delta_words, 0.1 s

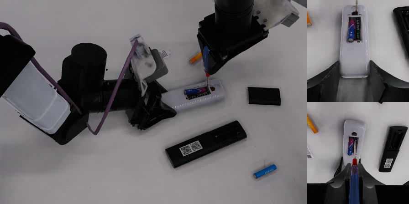R 107 590 454, 14 99 6, 42 0 -91, 13. L 24 678 430, 91 29 29, 30 -1 -95, 46. Camera 696, 0 85 53, 100 0 0

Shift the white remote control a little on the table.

R down 3 near 1 tipaway 0 close 13 L left 3 down 2 away 1 ccw 1 close 6
